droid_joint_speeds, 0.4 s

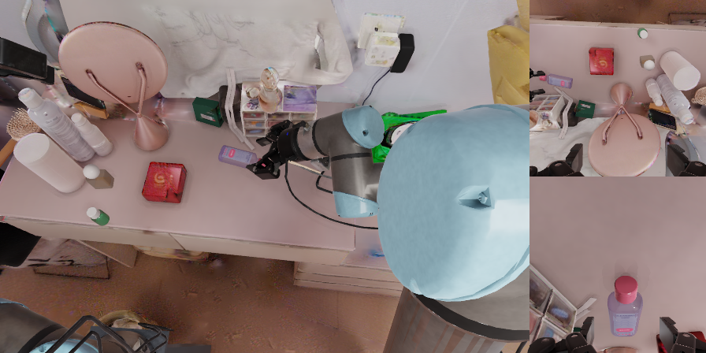R joints 98 -64 128 -176 -50 -59, 475 72 53, 18 68 -71, -97 25 0, 70. L joints 72 -126 112 -102 -83 -15, 371 358 432, 47 -2 -88, 2 100 -1, 88. Camera 74 4 771, 43 5 -90, 6 -100 -3

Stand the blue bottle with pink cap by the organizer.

[0.06, 0.13, -0.07, -0.11, -0.02, 0.07, 0.20, 0.00, 0.00, 0.00, 0.00, 0.00, 0.00, 0.00]
